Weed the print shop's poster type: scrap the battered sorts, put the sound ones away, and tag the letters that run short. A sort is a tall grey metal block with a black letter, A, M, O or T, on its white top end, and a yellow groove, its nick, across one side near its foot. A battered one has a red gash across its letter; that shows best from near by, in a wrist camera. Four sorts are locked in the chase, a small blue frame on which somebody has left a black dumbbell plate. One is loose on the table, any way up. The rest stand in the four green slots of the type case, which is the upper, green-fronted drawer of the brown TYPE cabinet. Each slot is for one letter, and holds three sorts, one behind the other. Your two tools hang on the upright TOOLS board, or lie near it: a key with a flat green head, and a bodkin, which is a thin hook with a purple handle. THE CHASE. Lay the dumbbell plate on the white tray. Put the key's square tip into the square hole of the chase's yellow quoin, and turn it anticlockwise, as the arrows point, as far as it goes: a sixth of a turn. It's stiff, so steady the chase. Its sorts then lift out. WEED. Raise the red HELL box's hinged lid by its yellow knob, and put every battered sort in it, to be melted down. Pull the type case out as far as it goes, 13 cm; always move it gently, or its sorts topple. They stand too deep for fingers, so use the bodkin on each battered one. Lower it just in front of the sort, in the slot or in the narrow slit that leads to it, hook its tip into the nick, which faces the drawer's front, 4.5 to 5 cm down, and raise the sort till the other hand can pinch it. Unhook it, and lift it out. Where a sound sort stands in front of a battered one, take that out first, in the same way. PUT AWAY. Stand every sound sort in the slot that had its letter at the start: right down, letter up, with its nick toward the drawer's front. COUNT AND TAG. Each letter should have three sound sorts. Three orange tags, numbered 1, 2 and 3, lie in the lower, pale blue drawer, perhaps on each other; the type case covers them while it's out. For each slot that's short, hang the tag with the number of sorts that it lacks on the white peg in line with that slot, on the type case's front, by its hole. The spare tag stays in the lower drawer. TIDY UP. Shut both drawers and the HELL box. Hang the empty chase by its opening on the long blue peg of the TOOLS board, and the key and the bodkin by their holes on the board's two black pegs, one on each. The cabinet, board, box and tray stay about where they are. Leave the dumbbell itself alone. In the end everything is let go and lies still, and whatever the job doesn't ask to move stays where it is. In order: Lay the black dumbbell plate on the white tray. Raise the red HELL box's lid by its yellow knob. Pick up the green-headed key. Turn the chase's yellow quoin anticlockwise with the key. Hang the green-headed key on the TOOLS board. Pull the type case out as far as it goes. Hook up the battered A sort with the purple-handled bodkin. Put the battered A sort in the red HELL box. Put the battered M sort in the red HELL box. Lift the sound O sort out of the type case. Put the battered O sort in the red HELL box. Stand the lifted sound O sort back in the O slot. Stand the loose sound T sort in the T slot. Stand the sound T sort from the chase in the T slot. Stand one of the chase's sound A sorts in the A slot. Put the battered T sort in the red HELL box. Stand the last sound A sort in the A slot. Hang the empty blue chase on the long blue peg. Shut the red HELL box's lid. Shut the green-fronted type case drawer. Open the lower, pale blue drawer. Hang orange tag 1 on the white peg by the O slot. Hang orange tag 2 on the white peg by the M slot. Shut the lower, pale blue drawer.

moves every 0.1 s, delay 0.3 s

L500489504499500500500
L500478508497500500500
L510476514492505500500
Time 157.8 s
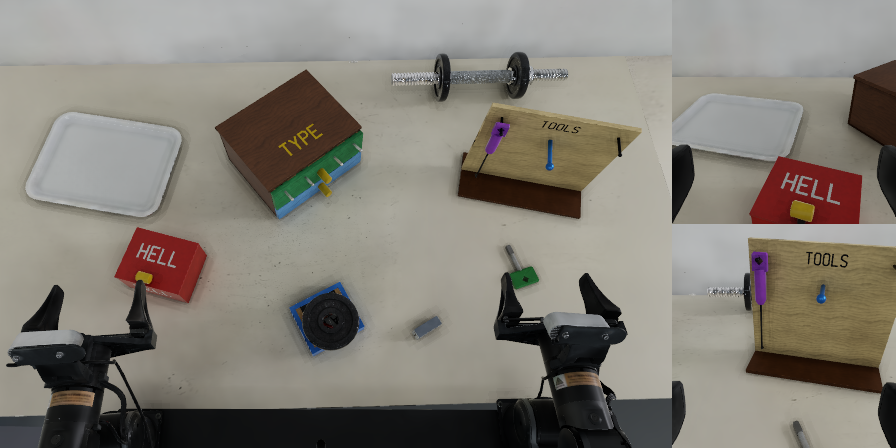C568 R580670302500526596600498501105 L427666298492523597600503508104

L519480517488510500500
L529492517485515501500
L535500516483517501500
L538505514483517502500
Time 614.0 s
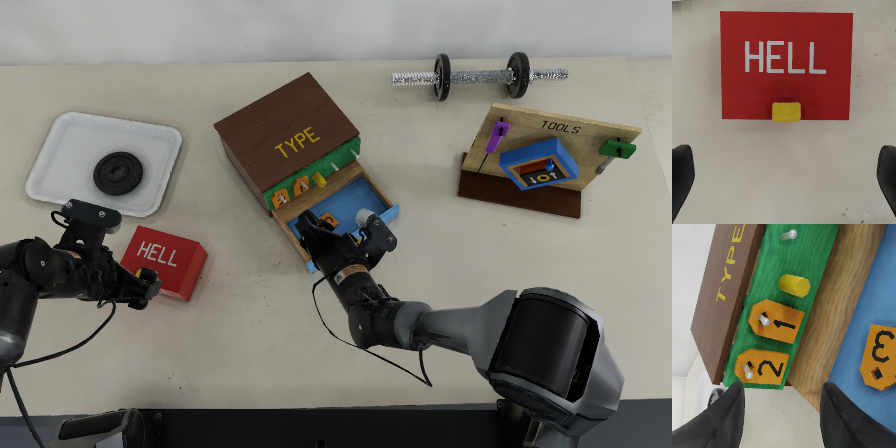C568 R498690329457544579559580487041 L428681303507597524596500473104

R521502489509486479500
R521502489509486479500
R521502489509486479500
R521503489509486479500
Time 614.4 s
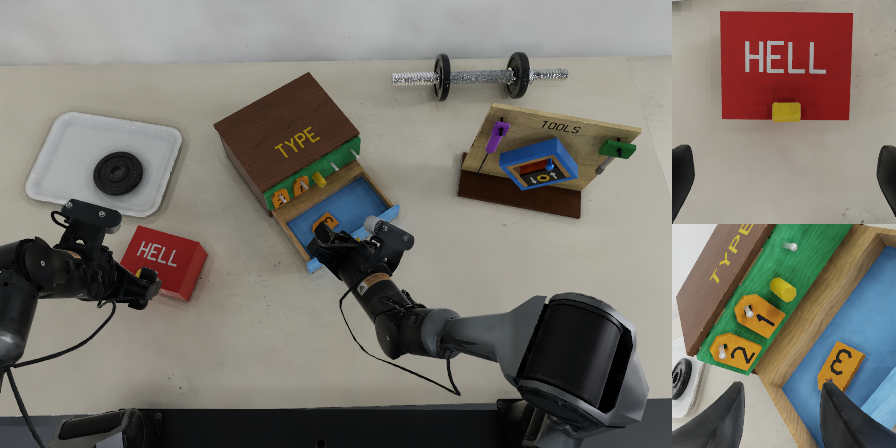C568 R505691326455546577574567503041 L428681303507597524596500473104

R522503488509486479500
R522504487509486480500
R521505488509486480500
R520507490509486480500
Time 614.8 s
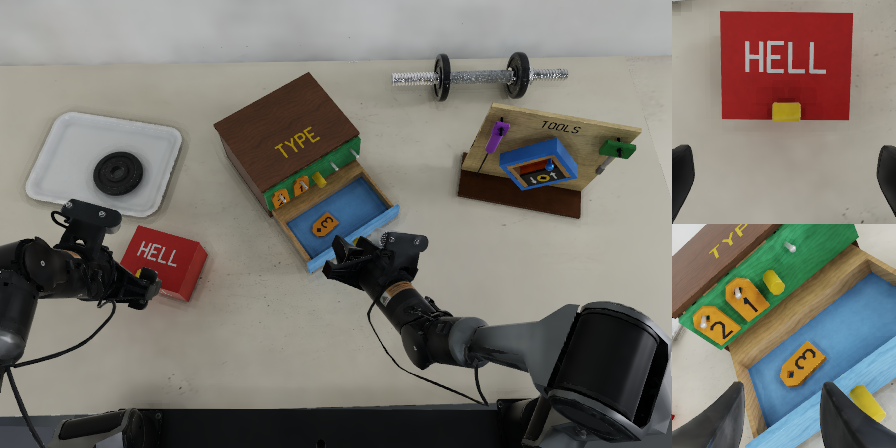C568 R513692321454548574585548522041 L428681303507597524596500473104

R517512495510485480500
R513517499510485480500
R507520503508487483491
R503522505505490486491
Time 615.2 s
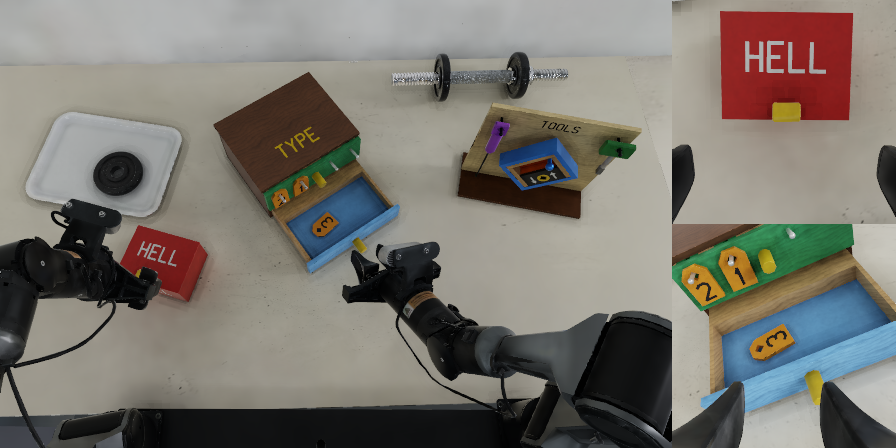C568 R521695318452551572588523542041 L428681303507597524596500473104

R501520505503493490495
R501517505502494492500
R501514505502496494500
R500512505502496495500
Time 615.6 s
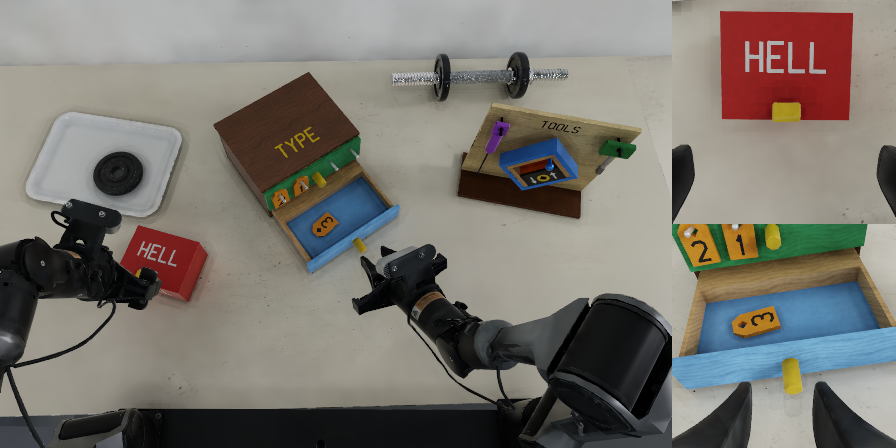C568 R522700319452553570585509552033 L428681303507597524596500473104

R500511505501497495500
R500511505501497496500
R499511505501497496500
R498508506501497498500
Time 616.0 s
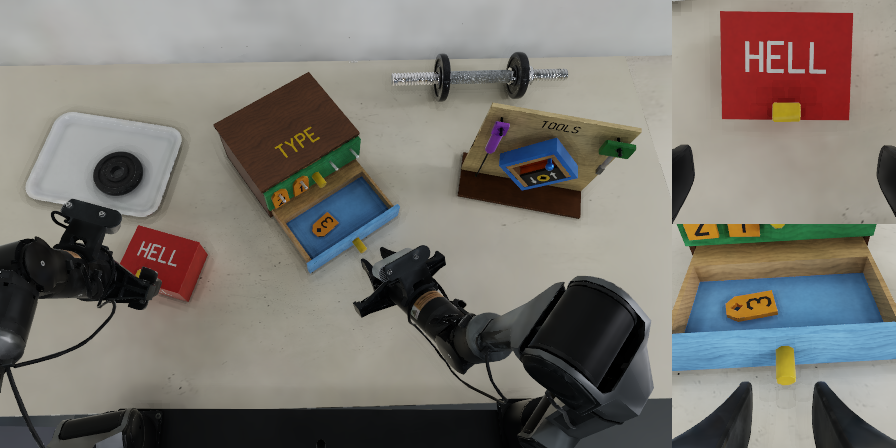C568 R522704319451554568583503556033 L428681303507597524596500473104

R498504505
R498502505
R498501504
R499502504
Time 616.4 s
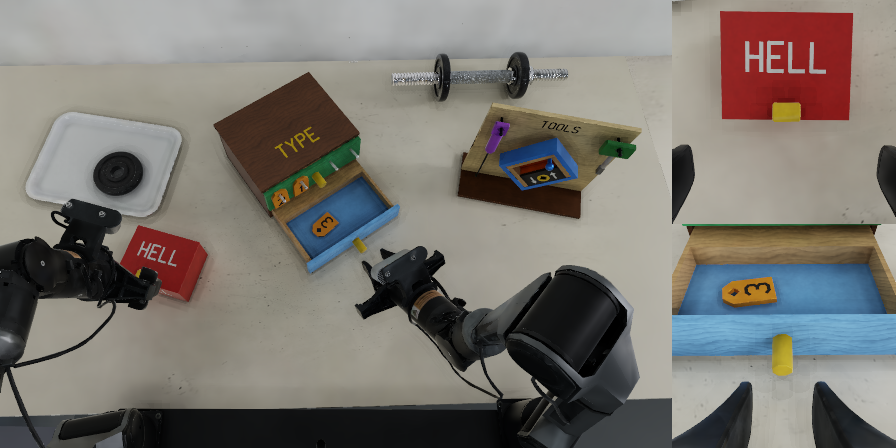C568 R523706320451555567581501559033 L428681303507597524596500473104

R499502504
R499501503
R499500502
hold
